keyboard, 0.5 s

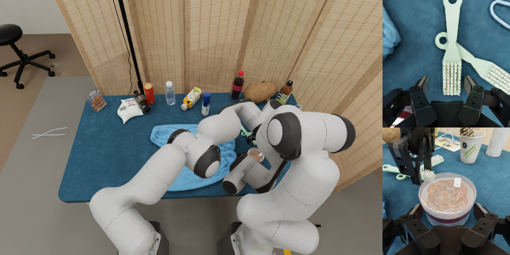R 338 1065 527, 53 53 66, 77 1 -63, 85. L 367 1076 663, -7 100 6, 81 2 59, 60. Camera 1102, 1 82 57, 100 -1 0

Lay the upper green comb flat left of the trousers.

R> x40 L> x40
